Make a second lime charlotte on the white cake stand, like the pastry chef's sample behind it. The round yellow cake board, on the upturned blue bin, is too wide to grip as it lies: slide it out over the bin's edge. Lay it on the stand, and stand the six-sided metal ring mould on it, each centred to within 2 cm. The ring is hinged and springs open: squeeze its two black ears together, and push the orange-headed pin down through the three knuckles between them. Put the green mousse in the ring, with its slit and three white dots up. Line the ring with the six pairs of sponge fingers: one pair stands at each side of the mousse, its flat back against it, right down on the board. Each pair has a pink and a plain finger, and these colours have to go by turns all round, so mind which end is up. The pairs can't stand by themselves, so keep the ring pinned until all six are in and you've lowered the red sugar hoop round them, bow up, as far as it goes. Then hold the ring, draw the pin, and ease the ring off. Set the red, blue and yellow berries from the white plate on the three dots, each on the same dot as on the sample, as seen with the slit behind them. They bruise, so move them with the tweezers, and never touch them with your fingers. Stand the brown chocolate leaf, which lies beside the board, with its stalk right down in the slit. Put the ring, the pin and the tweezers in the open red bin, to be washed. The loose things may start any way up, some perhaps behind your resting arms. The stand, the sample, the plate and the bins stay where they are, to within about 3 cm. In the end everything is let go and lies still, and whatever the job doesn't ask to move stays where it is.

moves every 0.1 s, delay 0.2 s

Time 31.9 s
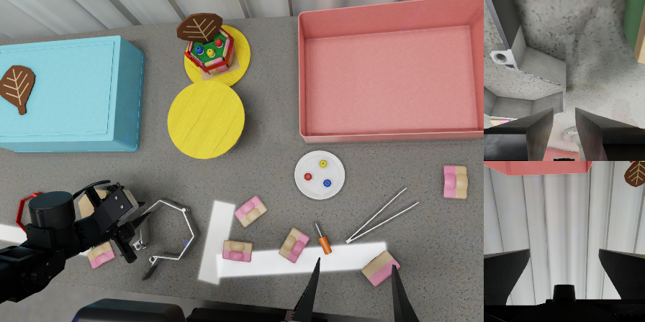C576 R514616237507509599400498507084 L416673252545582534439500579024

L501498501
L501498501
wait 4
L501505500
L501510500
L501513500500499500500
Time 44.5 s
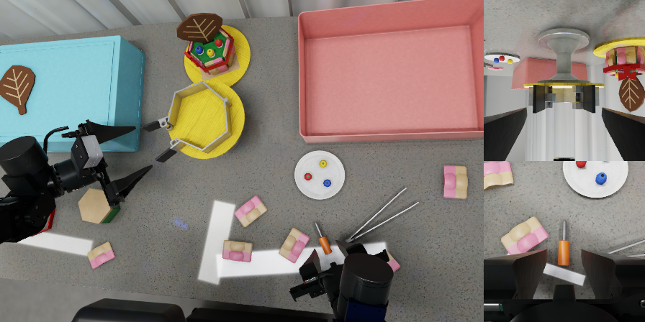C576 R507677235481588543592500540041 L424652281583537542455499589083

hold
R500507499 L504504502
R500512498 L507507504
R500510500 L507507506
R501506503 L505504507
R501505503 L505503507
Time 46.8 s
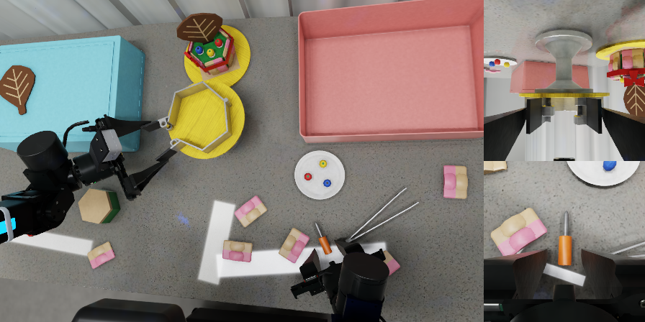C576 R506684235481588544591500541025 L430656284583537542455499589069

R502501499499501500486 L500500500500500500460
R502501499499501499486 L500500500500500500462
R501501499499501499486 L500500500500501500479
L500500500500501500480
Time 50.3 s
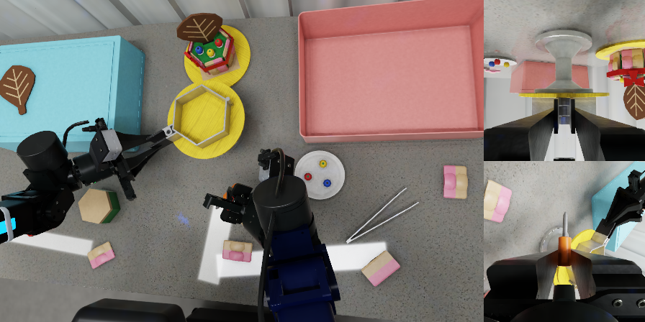C576 R464646263438567541429430507014 L430656284583537542455499589021

R459475531540458493490
R459477530541459493490
R459477531542460494490
R459478531542460495490
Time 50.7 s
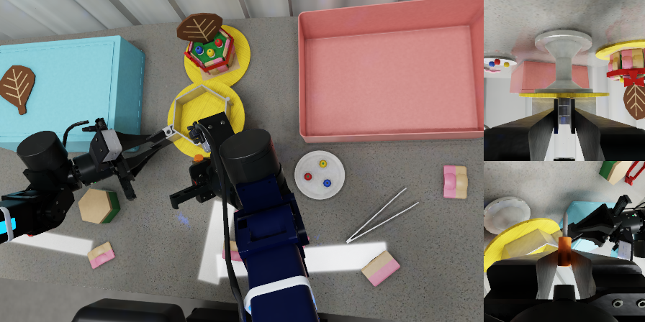C576 R452641274428560536431447451014 L430656284583537542455499589021

R464484528538465497490
R469490523533470499490
R479497513522480501490
R486499505513487502490
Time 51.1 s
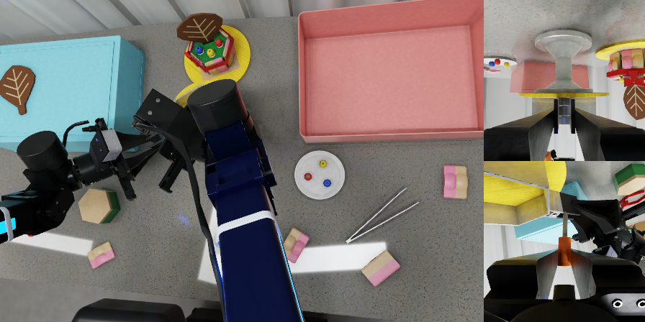C576 R439637287419552528462490408014 L430656284583537542455499589021

R490496502507492503490
R492492501505495504490
R494491499504496505490
R494491499503496505490
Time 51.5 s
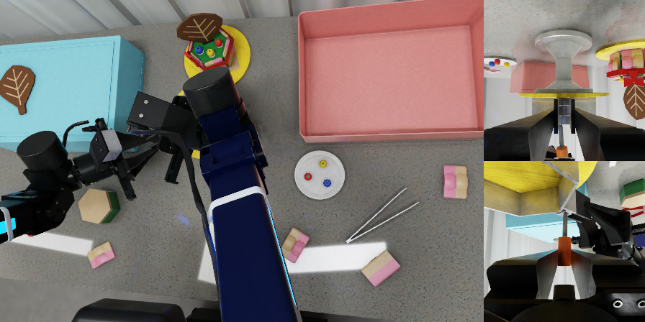C576 R437639289418551525470498405014 L430656284583537542455499589021

R493490499503496504490
R494491500503496504490
R496493500502497503490
R497496500502498502490
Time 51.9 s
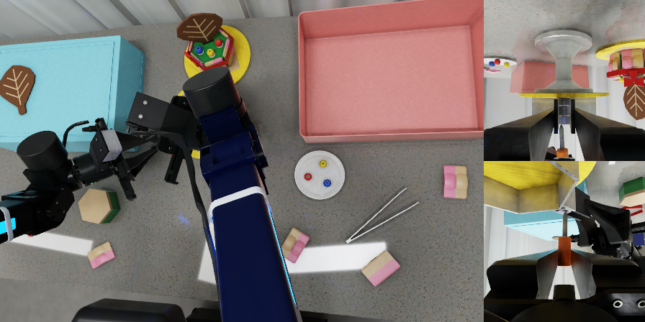C576 R436638288416549524472499404014 L430656284583537542455499589021

R498498500
hold
hold
hold
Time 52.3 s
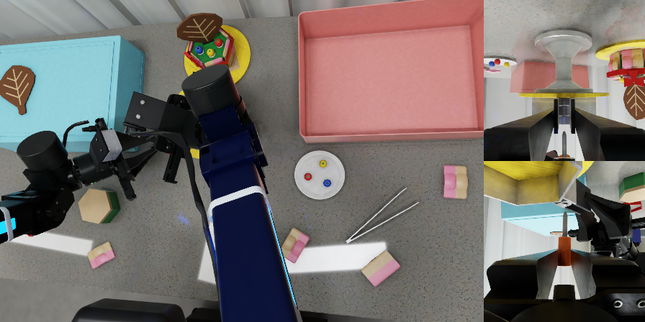C576 R435637289415547524473500404014 L430656284583537542455499589021

R500502500
R500503500500500499490
R500503500
R500504500499501498490
R500504500
R501505501
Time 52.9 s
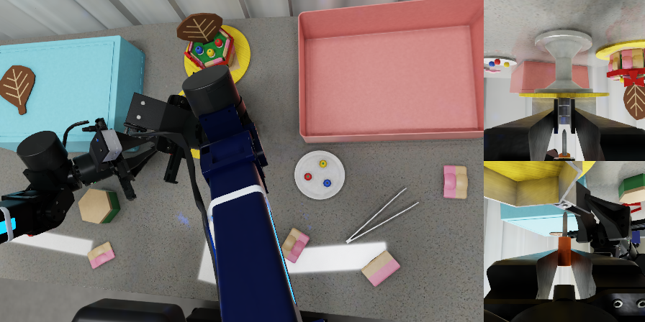C576 R435637288415547524473500404014 L430656284583537542455499589021

R502506501
R501507501
R501507501
R501507501
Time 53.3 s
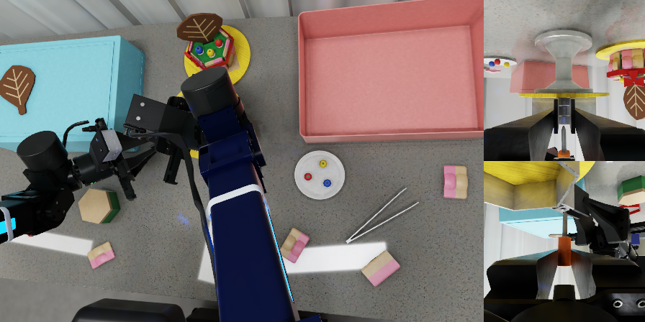C576 R434639288415548523474500404014 L430656284583537542455499589021

R502505501
R502504500
R502504500
R502504500
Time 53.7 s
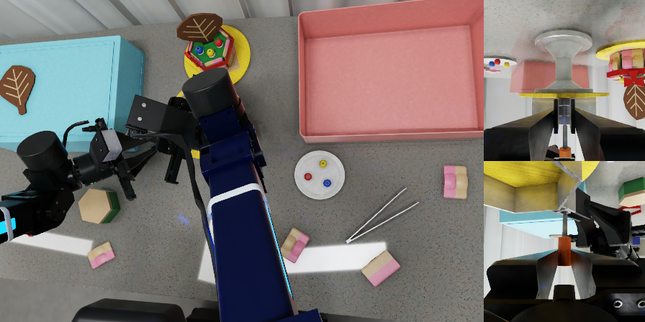C576 R434639288415548524474501404014 L430656284583537542455499589021

R501504500
R501503500
hold
hold
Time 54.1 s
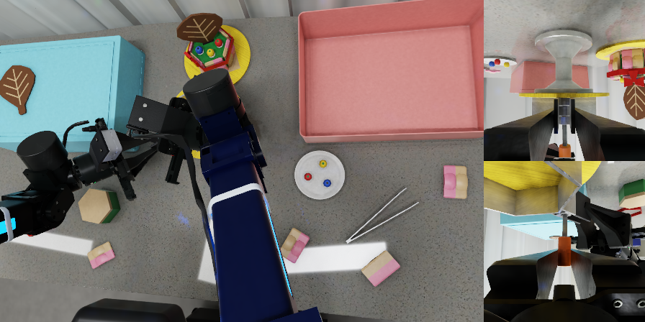C576 R435641288416548524473501404014 L430656284583537542455499589021

hold
R500505500
R500509500
R500511500
R500509500
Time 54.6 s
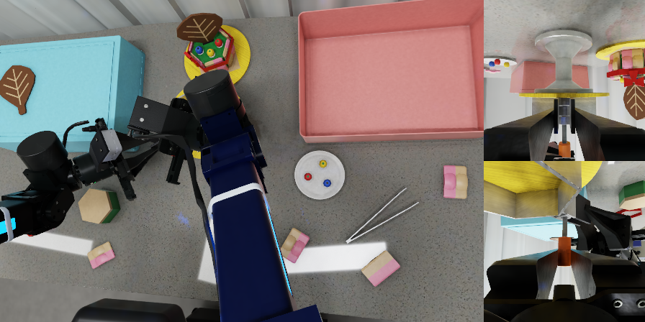C576 R435642288416549524473500404014 L430656284583537542455499589021

R500507500
R500506500
R500506500
R500507500
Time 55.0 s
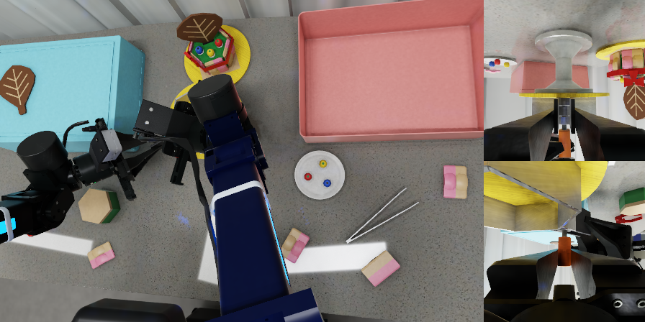C576 R435645288416549524473500404014 L430656284583537542455499589021

R500504500
hold
hold
hold
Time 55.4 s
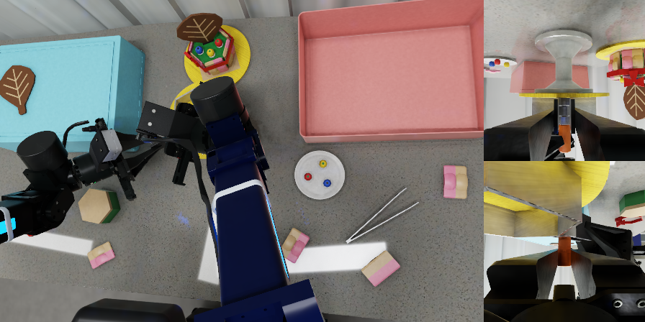C576 R435647288416549524473501404014 L430656284583537542455499589021

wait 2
R500501500500500500522 L500500500500500500525
R500501500500500500522 L500500500500500500525
R500501500500500500516 L500500500500501500519
R500498501
R500498501
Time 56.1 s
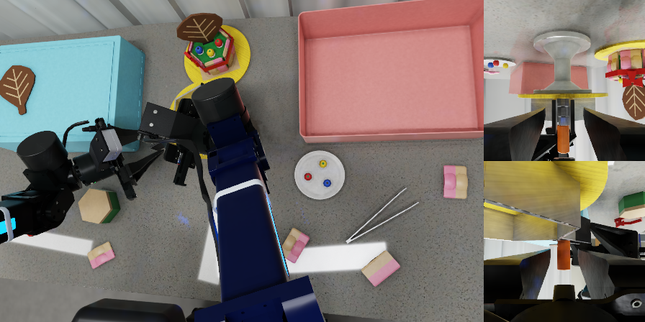C576 R435648288416549524473500404034 L429656284582538543455498589044

R500498501
R500498501
R503495500 L496497498
R506492499 L492495496
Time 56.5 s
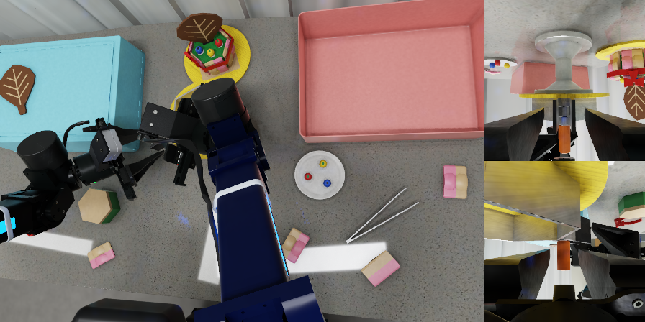C576 R435648288416549524473500404034 L430656284583538542456498590044

R517486497500501499500 L483492491499499500500
R524483496500502499500 L477490487499499501500
R541485499502509496500 L464500478494494508500
R553489501503514493500 L455511470489490514500
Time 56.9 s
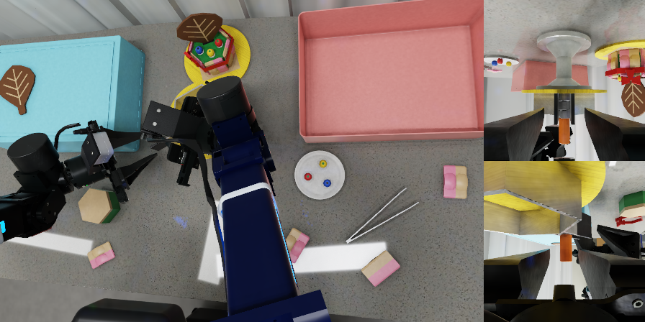C576 R440644288417549526471501404034 L424653282582538542454500589044

R562490505504519491500 L448522464485486519500
R565490507505521490500 L444527461483484522500
R566491508505521490500 L443528459483483523500
R566491508505521490500 L443528458483484523500
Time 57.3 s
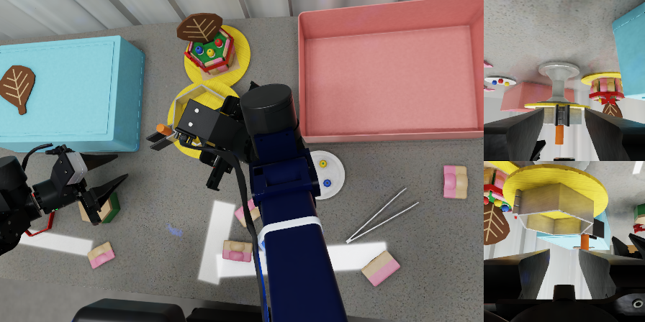C576 R463640289430556545451509413034 L405659269565561546440503580044

R558491506504518491500 L453526466485487519500
R549492505504516492500 L463523473488490515500
R533494503503511495500 L478517484493494509500
R523496502502507497500 L488512491497497505500
